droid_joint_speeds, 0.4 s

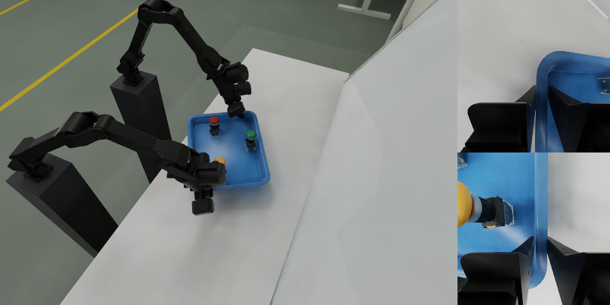R joints 14 147 119 -47 -19 -11, 515 -67 71, 16 38 -91, 49 -83 -26, 14. L joints 4 123 72 -9 0 -31, 482 287 72, 50 3 -87, 50 -83 26, 14. Camera 765 -477 874, -25 56 -79, 91 41 0

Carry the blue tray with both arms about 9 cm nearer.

[0.01, -0.24, -0.18, -0.06, 0.00, 0.01, 1.00, 0.01, -0.26, -0.08, -0.17, 0.01, 0.01, 1.00]
